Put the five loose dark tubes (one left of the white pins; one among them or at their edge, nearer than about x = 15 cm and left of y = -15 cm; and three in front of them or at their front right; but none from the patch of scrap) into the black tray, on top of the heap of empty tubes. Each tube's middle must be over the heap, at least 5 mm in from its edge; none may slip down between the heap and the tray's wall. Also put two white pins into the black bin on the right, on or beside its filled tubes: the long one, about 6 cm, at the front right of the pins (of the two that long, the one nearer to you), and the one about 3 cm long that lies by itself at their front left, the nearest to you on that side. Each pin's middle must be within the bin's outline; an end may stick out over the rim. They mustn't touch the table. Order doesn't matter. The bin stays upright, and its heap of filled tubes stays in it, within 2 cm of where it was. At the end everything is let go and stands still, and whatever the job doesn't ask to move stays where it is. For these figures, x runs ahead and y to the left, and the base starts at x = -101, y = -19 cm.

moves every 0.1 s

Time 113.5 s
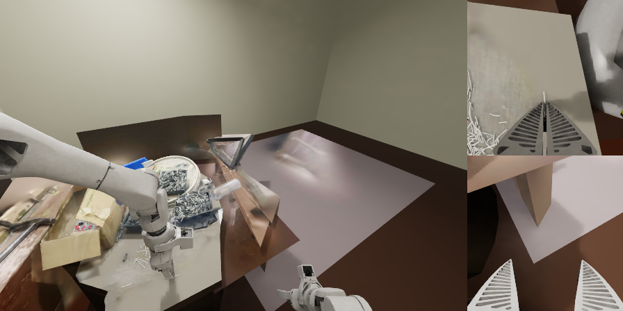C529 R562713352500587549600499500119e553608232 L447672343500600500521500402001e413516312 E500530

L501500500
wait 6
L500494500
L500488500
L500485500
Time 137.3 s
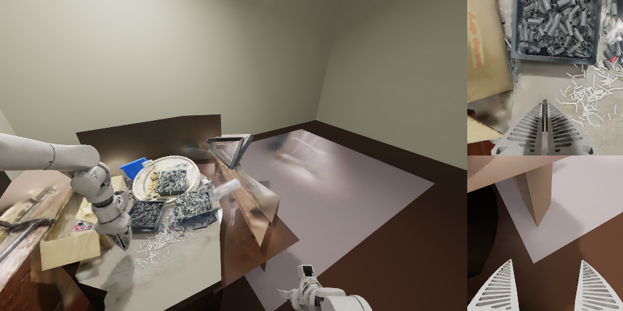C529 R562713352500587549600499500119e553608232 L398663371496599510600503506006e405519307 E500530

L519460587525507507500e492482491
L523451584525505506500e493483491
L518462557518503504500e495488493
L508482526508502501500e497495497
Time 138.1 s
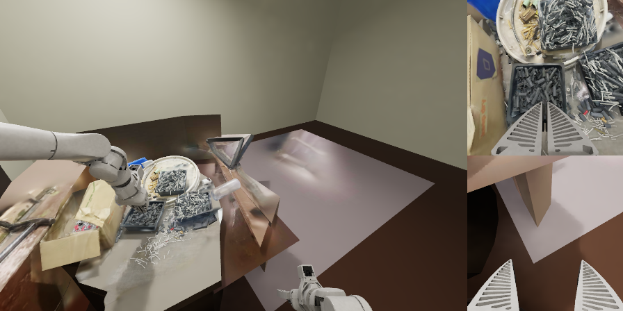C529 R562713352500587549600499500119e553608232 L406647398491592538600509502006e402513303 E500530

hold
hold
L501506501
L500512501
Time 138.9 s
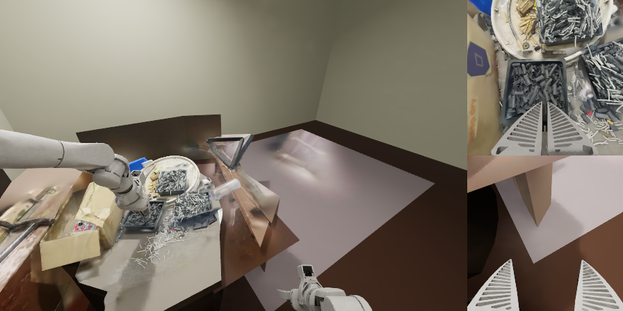C529 R562713352500587549600499500119e553608232 L406655398491592538600509501006e404517306 E500530

L500512501
L500511501
L500508502
L500505502501500500515
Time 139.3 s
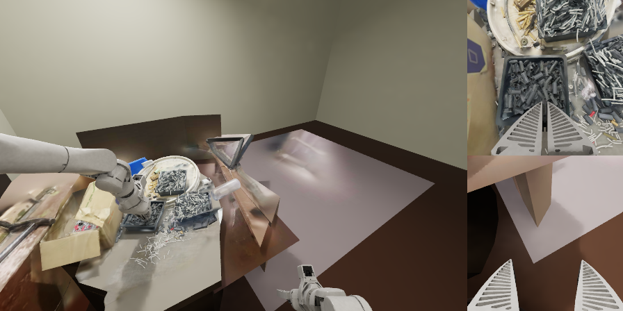C529 R562713352500587549600499500119e553608232 L406658398491592538600509501008e405519307 E500530

L500503502501500500515
L501501500500500500509
hold
L501493500
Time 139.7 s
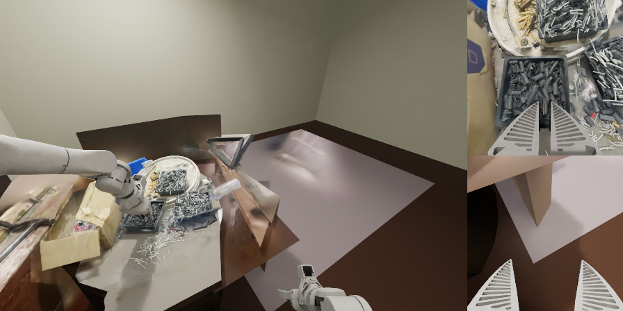C529 R562713352500587549600499500119e553608232 L406658399491592538600509501018e405519307 E500530

L501487500
L500484500
L500485500
L500485500
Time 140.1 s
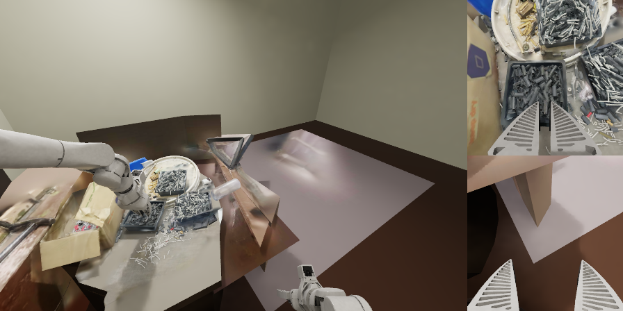C529 R562713352500587549600499500119e553608232 L406653399491592538600509501018e404516305 E500530

L500491499
L500496499
hold
hold
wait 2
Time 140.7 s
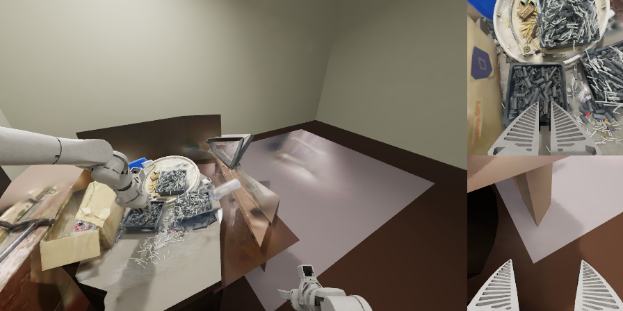C529 R562713352500587549600499500119e553608232 L406651399491592538600509501018e403515305 E500530

hold
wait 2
L504499495499501500500e499498499
L515495481496505500500e496490495
L528488462492511500500e493481489
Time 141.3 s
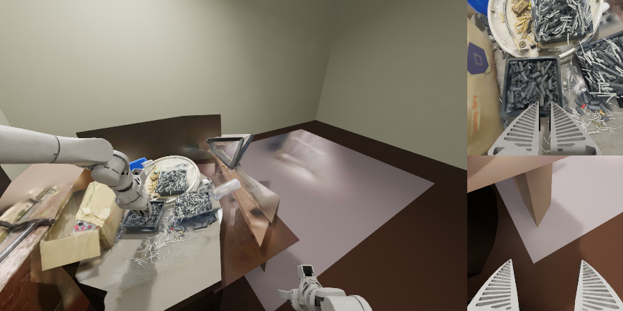C529 R562713352500587549600499500119e553608232 L410650392493594534600509496018e402512303 E500530

L536480447490515500500e490474483
L537474438490518501500e488471478
L535472435490519501500e487472475
L529473439492518501500e489476476
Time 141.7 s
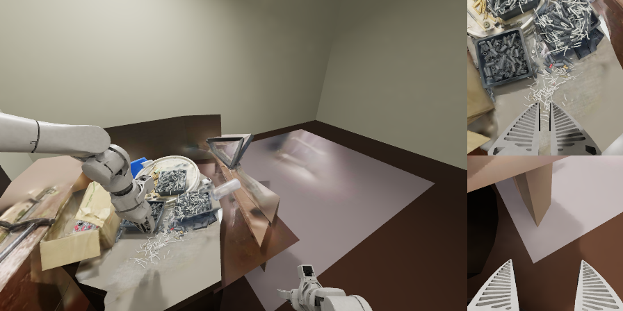C529 R562714352500587549600499500119e553608232 L424643365499598520595507471018e398503295 E500530

L521478449494515502500e491482480
L513483471497510501500e494489487
L504492490499504500500e498496495
L500498499
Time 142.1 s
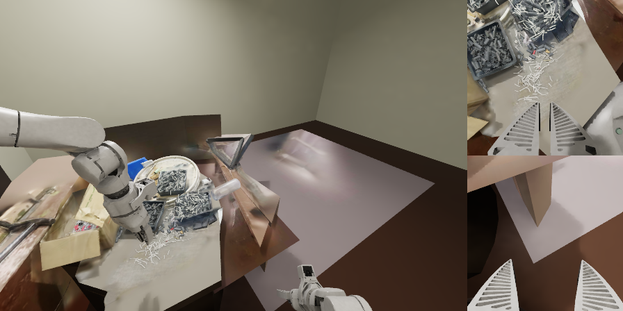C529 R562714352500587549600499500119e553608232 L429638354500599515591506460018e396498290 E500530

hold
hold
hold
hold
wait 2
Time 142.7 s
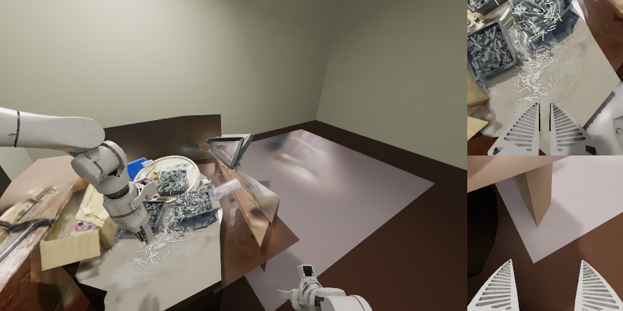C529 R562714352500587549600499500119e553608232 L429638354500599515591506460019e396498290 E500530

hold
hold
hold
hold
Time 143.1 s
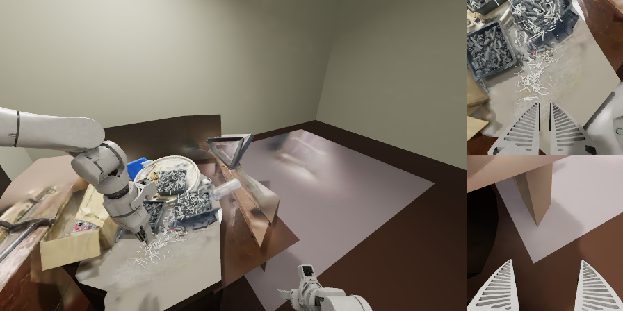C529 R562714352500587549600499500119e553608232 L429638354500599515591507460019e396498290 E500530

hold
hold
hold
hold
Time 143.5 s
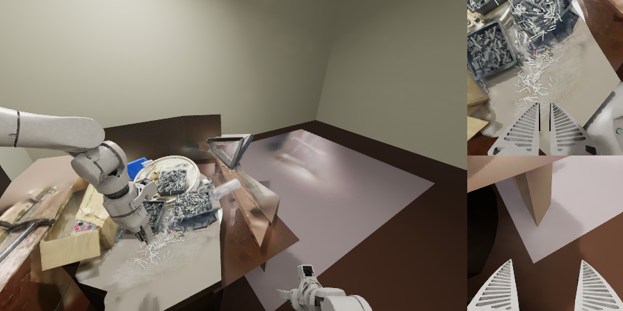C529 R562714352500587549600499500119e553608232 L429638354500599515591507460019e396498290 E500530

hold
hold
hold
hold
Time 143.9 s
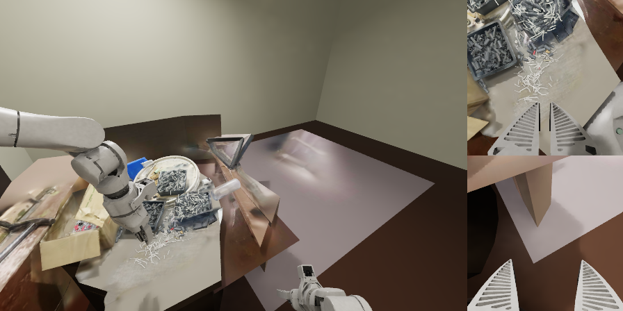C529 R562714352500587549600499500119e553608232 L429638354500599515591507460019e396498290 E500530

done
